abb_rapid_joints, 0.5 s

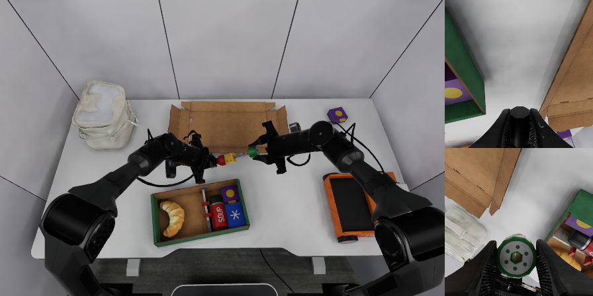R joints 16 103 -73 46 47 50, 378 -83 174, 24 62 -74, -81 -28 -51, 31. L joints -24 109 -73 -39 38 -89, 373 47 111, 21 -52 -83, 98 10 19, 15. Camera 10 19 856, 49 -1 -87, -1 -100 0
T_ROB_R: MoveAbsJ [16.1,102.6,-72.9,46.1,47.4,50.0], vmax, fine, tool0;
T_ROB_R: g_MoveTo 31.4;
T_ROB_L: MoveAbsJ [-24.3,108.5,-73.4,-38.5,37.8,-89.4], vmax, fine, tool0;
T_ROB_L: g_MoveTo 14.7;

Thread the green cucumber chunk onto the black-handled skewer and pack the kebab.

T_ROB_R: MoveAbsJ [19.5,105.0,-73.0,47.5,43.5,50.6], vmax, fine, tool0;
T_ROB_R: g_MoveTo 26.6;
T_ROB_L: MoveAbsJ [-24.1,108.6,-73.3,-38.7,37.9,-89.1], vmax, fine, tool0;
T_ROB_L: g_MoveTo 0.0;
